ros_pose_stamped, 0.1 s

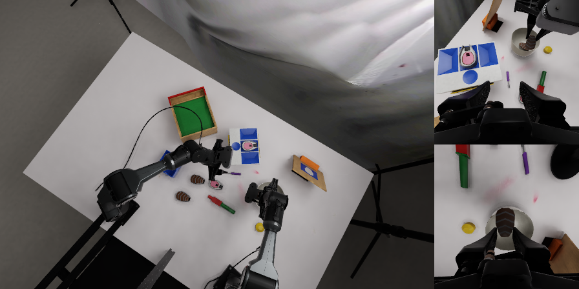R 371 -212 107, 2 0 -100, 99 17 2, 31. L 397 0 163, 20 -55 -81, -93 -36 2, 59. Camera 276 -30 1187, 16 10 -98, 54 -84 0
right_pose: {position: {x: 0.3714, y: -0.2116, z: 0.1065}, orientation: {x: 0.645, y: 0.764, z: 0.005, w: 0.006}}
right_gripper: {position: 0.0310}
left_pose: {position: {x: 0.3965, y: 0.0000, z: 0.1625}, orientation: {x: 0.787, y: -0.535, z: 0.249, w: 0.181}}
left_gripper: {position: 0.0590}

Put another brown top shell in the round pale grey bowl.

right_pose: {position: {x: 0.3899, y: -0.2453, z: 0.0981}, orientation: {x: 0.642, y: 0.766, z: -0.001, w: 0.006}}
right_gripper: {position: 0.0282}
left_pose: {position: {x: 0.3375, y: 0.0046, z: 0.1160}, orientation: {x: 0.747, y: -0.588, z: 0.244, w: 0.193}}
left_gripper: {position: 0.0602}
